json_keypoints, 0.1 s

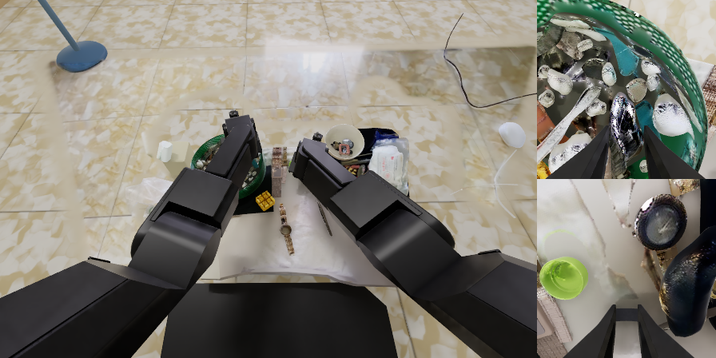R 598 -95 14, 14 -5 -99, -34 -94 0, 20. L 638 101 66, 19 5 -98, 26 -97 0, 33. Base. Camera 217 23 666, 50 0 -87, -1 -100 0
{"right": {"points": [581.1, -88.5, 132.7, 604.9, -76.0, 14.0, 591.3, -114.0, 14.1]}, "left": {"points": [614.8, 95.0, 183.5, 644.4, 75.2, 65.9, 630.9, 126.3, 65.8]}, "base": [0.0, 0.0, 0.000]}

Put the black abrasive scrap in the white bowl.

{"right": {"points": [584.1, -90.1, 156.9, 607.8, -77.2, 38.5, 595.9, -112.8, 38.2]}, "left": {"points": [611.9, 97.1, 205.5, 643.2, 80.9, 88.2, 630.3, 128.9, 88.6]}}
